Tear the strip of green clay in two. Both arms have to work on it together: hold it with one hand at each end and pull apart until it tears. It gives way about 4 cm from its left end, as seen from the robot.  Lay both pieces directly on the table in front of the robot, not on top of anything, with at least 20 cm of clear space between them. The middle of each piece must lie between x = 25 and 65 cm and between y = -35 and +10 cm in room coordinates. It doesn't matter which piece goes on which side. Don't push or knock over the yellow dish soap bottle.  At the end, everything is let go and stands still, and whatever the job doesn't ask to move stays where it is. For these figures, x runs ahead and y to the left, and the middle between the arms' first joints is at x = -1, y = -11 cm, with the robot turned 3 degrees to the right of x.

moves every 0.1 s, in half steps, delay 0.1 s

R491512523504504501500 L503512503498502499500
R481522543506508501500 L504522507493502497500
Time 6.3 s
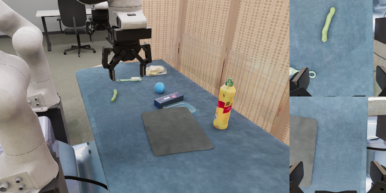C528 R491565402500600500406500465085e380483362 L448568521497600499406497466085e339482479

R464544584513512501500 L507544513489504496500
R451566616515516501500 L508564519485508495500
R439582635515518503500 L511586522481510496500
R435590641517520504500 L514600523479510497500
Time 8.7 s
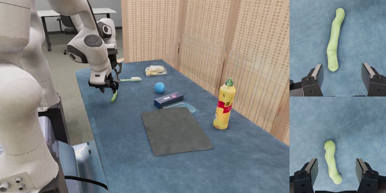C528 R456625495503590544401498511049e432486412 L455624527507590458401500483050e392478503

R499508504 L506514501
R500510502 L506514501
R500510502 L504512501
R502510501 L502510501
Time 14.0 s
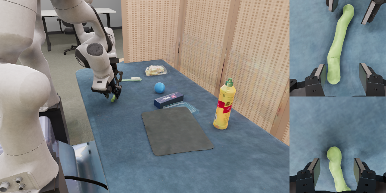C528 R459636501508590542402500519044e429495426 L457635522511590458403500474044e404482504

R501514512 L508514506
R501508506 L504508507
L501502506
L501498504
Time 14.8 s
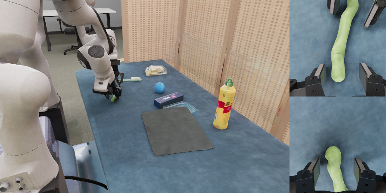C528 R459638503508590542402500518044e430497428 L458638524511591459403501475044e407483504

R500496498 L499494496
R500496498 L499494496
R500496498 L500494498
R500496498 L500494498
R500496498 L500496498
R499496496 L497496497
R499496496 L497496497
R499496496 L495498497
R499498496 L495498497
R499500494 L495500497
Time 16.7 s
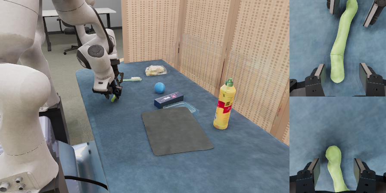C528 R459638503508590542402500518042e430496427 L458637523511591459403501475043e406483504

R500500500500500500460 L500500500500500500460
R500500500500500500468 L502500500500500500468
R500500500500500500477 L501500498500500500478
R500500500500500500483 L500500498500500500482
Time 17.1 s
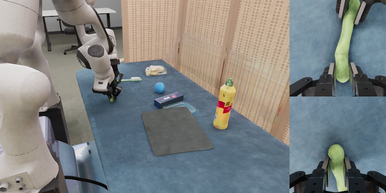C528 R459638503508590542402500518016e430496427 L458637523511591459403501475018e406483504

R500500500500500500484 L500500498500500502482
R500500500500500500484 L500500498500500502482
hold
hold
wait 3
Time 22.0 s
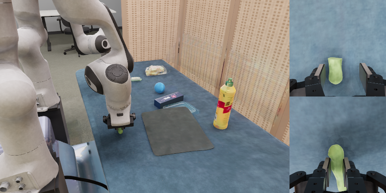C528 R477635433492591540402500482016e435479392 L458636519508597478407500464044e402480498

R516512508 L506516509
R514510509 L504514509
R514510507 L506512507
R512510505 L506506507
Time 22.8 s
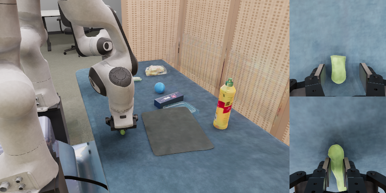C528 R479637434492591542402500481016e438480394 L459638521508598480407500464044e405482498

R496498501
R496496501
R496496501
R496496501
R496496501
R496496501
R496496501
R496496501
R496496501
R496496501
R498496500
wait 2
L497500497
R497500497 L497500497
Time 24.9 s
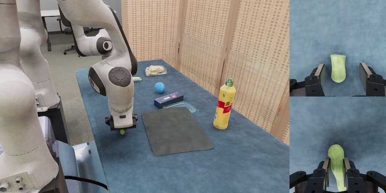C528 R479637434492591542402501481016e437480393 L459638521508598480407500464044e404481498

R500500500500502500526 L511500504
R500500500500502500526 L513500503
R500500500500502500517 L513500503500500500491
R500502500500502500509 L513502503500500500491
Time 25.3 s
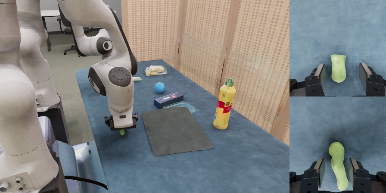C528 R479637434492590542402500481037e437480393 L459638521508598480407501464043e404481498

L513502503500500500494
L511502504
L511502504
L511502502
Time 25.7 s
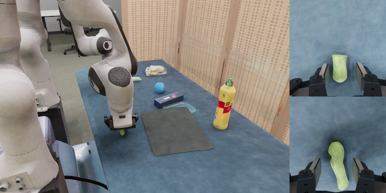C528 R479637434492590542402500482041e437480393 L459638521509598481407501464036e404481498

L506504501
L502506501
L500506500
L498506500
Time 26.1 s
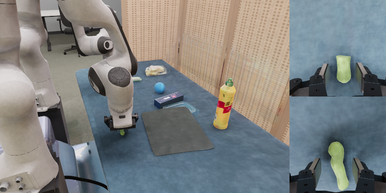C528 R479637434493590542402500482041e437480393 L461637521509598480407501464036e404481498

L499506502500500502464
L500506502500500502464
L500504502500500502467
L500502500500500502477
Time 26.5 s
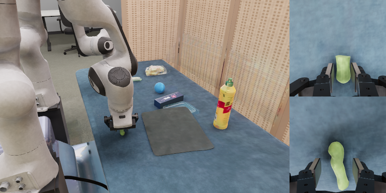C528 R479637434493590542402500482041e437480393 L460638521508598480407501464020e405482498

L500500500500500502483
L500500500500498500483
L500500500500498500483
hold
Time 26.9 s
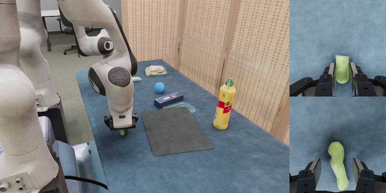C528 R479637434493590542402500482041e437480393 L460638521508598480406501465017e405482498

hold
hold
hold
hold
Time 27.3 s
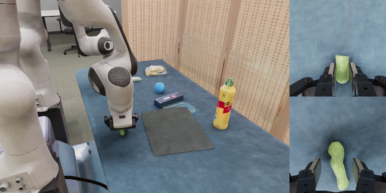C528 R479637434493590542402500482041e437480393 L460638521508598480407500464017e405482498

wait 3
R501484498 L504486499
R503466497 L507470496
R503432493 L531458484
R502402489 L553446471
R501384485 L566458458
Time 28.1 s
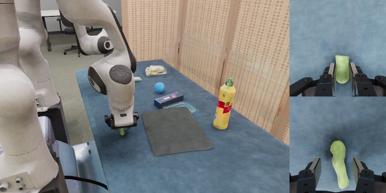C528 R480634434492591540402500480041e435479391 L462636521507598481407500463017e405482498

R496380482 L569476453
R488394482504504501500 L549502464
R481410482505504503500 L533524474
R477434483503504505500 L517532484
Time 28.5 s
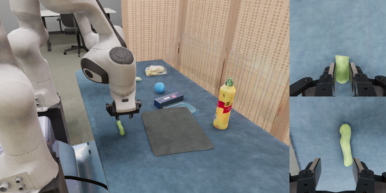C528 R482620433494591540402503480041e422475379 L471633516508598480407501464017e405482497

R478450485503504505500 L510532491
R478468487501502506500 L510520498
R481480488499502506500 L509508502503506497490
R481488490499502506500 L509500504503506495490
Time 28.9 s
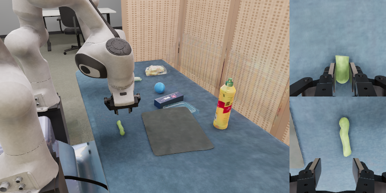C528 R482614432495591542402504480041e414474373 L472638514506598479407498462017e410484496

R484492492499502506500 L509496502503506495490
R484492493499502506500 L509496502503506495490
R484492493499502506500 L509496502503506495490
R488492495 L506496501503504495490
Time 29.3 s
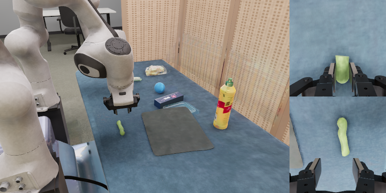C528 R481614431494591542402503480041e413474372 L473638514506598480407498463017e410484496

R493494496
R495496497
hold
L496500501
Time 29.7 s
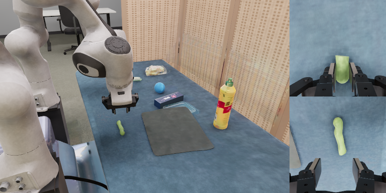C528 R480613431493591542402501481041e411474371 L474638514508598481407500464017e410484496

L496500501
L496500501
L496500499
L496500499
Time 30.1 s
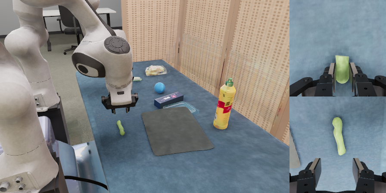C528 R479612431493591542402501481041e410474370 L474638515508598481407501464017e410484496

L496500499
hold
hold
L500496500500500500525
L500496500500500500525
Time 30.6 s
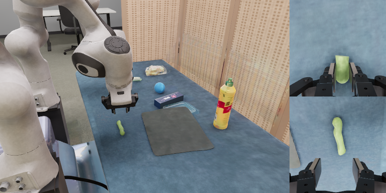C528 R479612431493591542402501481041e410474370 L473638515508598481407500464017e410484496

L500482500500500500525
L500470500500500500517
L499438502500500500508
L495410503
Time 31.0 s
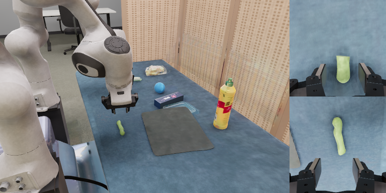C528 R479612431493591542402501481041e410474370 L474637515508598481406501465042e408483496

L490384502
L485368497494496501500
L482380492494496501500
R503500503 L479402489495496503500
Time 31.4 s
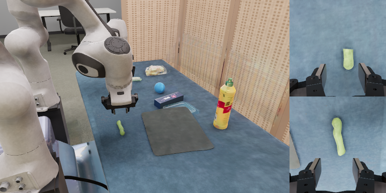C528 R479613430493591542402501481041e411474370 L475623517509598482406503466042e397479497

R503498503 L477440489497496505500
R503498503 L477470491497496507500
R503498503 L478490495497496507500
L479498499498496509500
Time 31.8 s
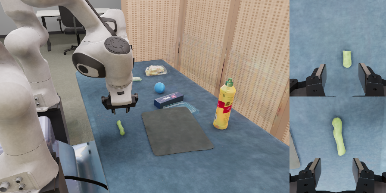C528 R480613431493591542402501481041e411474371 L475613516511598481406504466042e386476497

L484498500498496509500
L485496499500496508500
L490496500499498506500
L496494499
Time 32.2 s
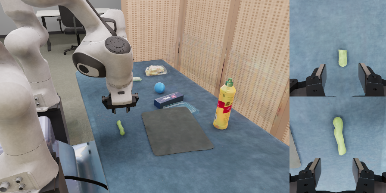C528 R480613431493591542402501481041e411474371 L473613516509598481406501465042e385476498

L500494498
L501496498
L503498497
L503500497
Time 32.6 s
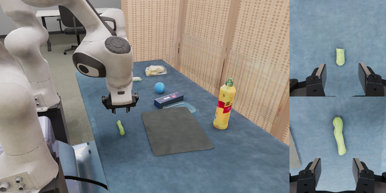C528 R480613431493591542402501481041e411474371 L472613516508598480407500464042e384475498

hold
hold
hold
hold
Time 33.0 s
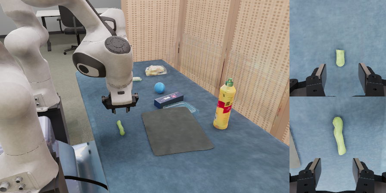C528 R480613431493591542402501481041e411474371 L472612516507598480406500465042e384475498

hold
hold
hold
hold
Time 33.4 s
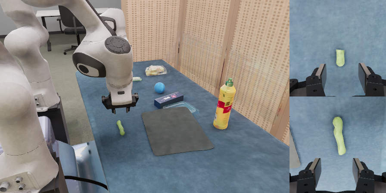C528 R480613431493591542402501481041e411474371 L472612516508598480406500465042e384475498

hold
hold
hold
hold
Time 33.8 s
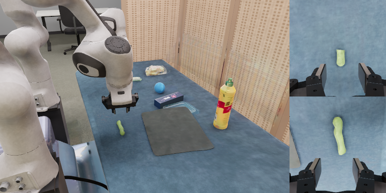C528 R480613431493591542402501481041e411474371 L473612516508598480406500465042e384475498

hold
hold
hold
hold
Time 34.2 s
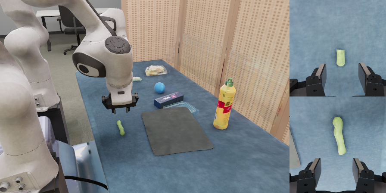C528 R480613431493591542402501481041e411474371 L473612516508598480406500465042e384475498

done
